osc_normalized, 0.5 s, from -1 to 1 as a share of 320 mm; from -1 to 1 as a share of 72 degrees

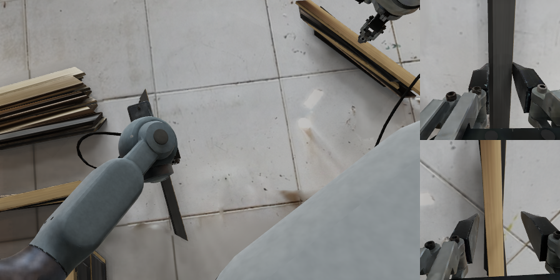R 309 -530 121, 8 2 -100, 24 -97 -1, 46. L 356 4 48, 8 -3 -100, -34 -94 0, 23. Camera 113 50 1188, 19 -14 -97, -60 -80 0

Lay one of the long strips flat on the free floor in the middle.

[-0.009, 0.009, -0.053, 0.000, -0.001, -0.006, 0.10, 0.001, 0.000, -0.037, 0.000, 0.000, 0.000, 1.00]
